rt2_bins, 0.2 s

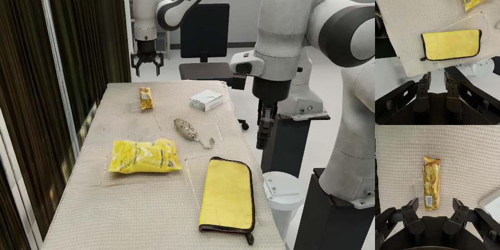R 610 -361 139, 0 0 -100, -99 -11 0, 72. L 306 359 254, 2 -2 -100, -28 -96 1, 29. Camera 507 967 641, -4 -87 -50, -100 5 0

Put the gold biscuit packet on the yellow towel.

0 128 128 128 128 128 128 38 124 144 131 128 128 128 168
